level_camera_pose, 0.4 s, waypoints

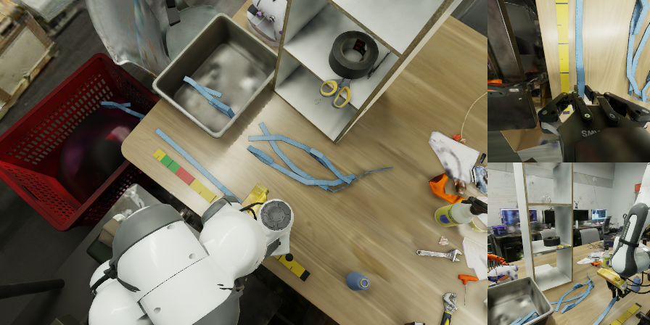R 95 1198 95, 3 100 -1, 65 -2 76, 19. Camera 1320, 1 97 24, 100 -1 0
R524799274503600499565498576019

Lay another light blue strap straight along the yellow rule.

R545820259500600499564500577000
